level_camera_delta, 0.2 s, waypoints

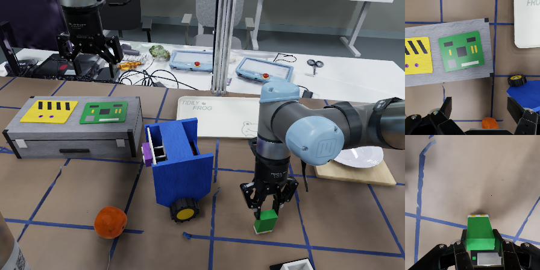R 182 571 373, 5 97 -25, 98 0 21, 45. L -265 345 627, 0 100 0, 100 0 -6, 88. Camera 642, 3 65 76, 100 -4 0

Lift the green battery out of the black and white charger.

R501505499500499499521 L500500500501500500500
